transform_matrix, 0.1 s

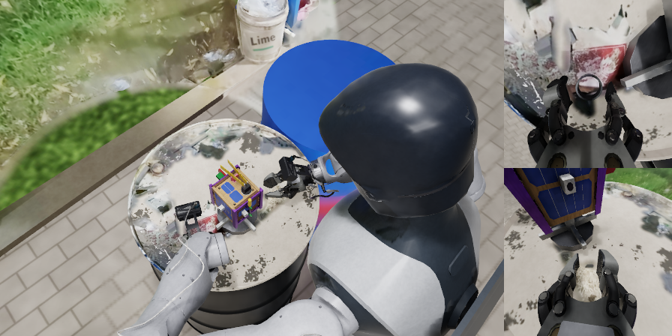R 378 -79 49, 53 78 -34, 82 -57 -1, 33. L 414 163 13, 45 -23 -86, -47 -88 -1, 65. Camera -13 398 1192, 36 -37 -86, -72 -70 0
right matrix: 0.196 0.822 0.535 0.378 0.272 -0.570 0.775 -0.079 0.942 -0.006 -0.336 0.049; gripper: 0.033
left matrix: 0.761 -0.470 0.447 0.414 -0.409 -0.883 -0.232 0.163 0.503 -0.007 -0.864 0.013; gripper: 0.065

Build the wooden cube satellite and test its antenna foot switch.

right matrix: 0.195 0.823 0.534 0.378 0.274 -0.568 0.776 -0.079 0.942 -0.005 -0.336 0.049; gripper: 0.034
left matrix: 0.760 -0.472 0.448 0.414 -0.410 -0.882 -0.234 0.164 0.505 -0.006 -0.863 0.014; gripper: 0.061
